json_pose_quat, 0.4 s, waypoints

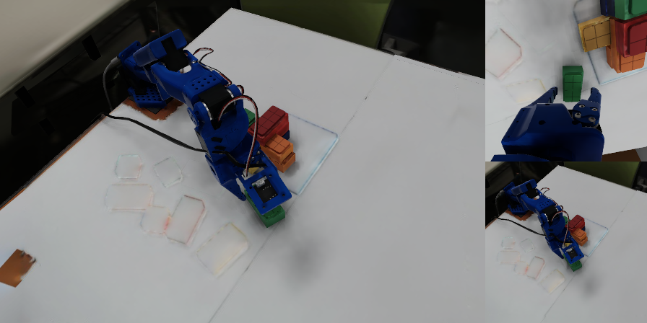R 288 -98 43, 22 -6 -97, 37 93 3, 47. Camera 515 -321 536, -44 41 -80, 78 62 -11
{"arm": {"position": [0.288, -0.098, 0.043], "rotation": [0.114, 0.190, 0.975, -0.007], "gripper": 0.047}}

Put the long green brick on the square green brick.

{"arm": {"position": [0.292, -0.094, 0.017], "rotation": [0.104, 0.184, 0.977, -0.005], "gripper": 0.048}}
